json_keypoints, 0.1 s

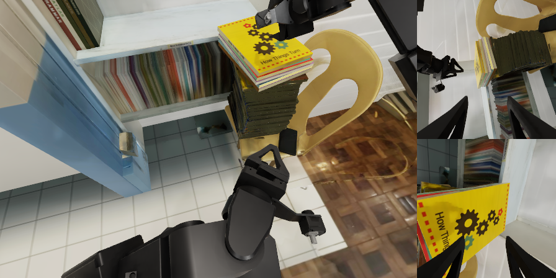R 706 -142 180, 64 31 -70, 63 30 72, 49. L 363 -89 119, 86 -45 -25, -22 11 -97, 49. Base. Camera 220 23 445, 50 0 -87, -1 -100 -1
{"right": {"points": [628.2, -179.8, 263.6, 683.8, -152.8, 155.1, 727.4, -132.1, 204.7]}, "left": {"points": [259.9, -34.4, 148.9, 354.9, -85.0, 85.6, 370.3, -92.6, 152.8]}, "base": [0.0, 0.0, 0.000]}

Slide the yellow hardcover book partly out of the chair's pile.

{"right": {"points": [628.2, -179.8, 263.6, 683.6, -152.8, 154.9, 727.5, -132.0, 204.7]}, "left": {"points": [259.7, -34.4, 148.6, 354.8, -84.9, 85.1, 370.3, -92.5, 152.8]}, "base": [10.1, -2.2, 0.004]}
